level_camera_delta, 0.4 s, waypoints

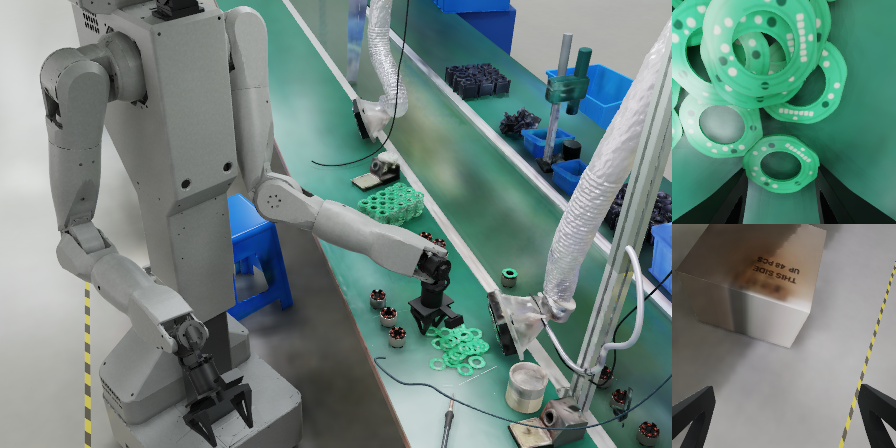R -211 1161 953, 47 59 -65, -71 -18 -68, 89. L 248 1305 1418, 0 100 -1, -83 0 -56, 41. Base. Camera 1317, 0 56 83, 100 0 0

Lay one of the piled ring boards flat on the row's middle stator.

R500500500500500500500 L496498495499502501492 B500500500
